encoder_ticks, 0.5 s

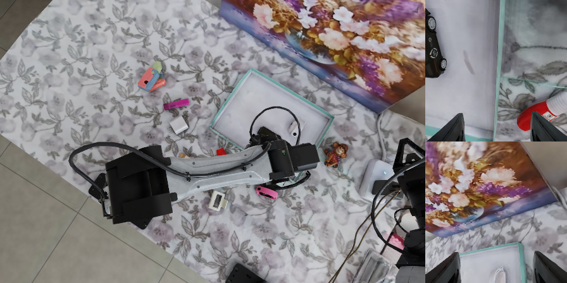R joints -20 88 66 -11 -39 24, 443 -278 250, 83 37 -42, 1 -76 -65, 58. L joints -46 116 88 -62 -17 42, 301 -8 73, 21 21 -95, -98 -2 -22, 52. Camera 161 21 769, 16 11 -98, 53 -85 -1
1822,3045,2798,1927,1602,2319,58,1529,3369,3052,1340,1853,2523,52

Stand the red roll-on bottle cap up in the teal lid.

1822,3045,2798,1927,1602,2319,58,1476,3312,2959,1299,1795,2705,53
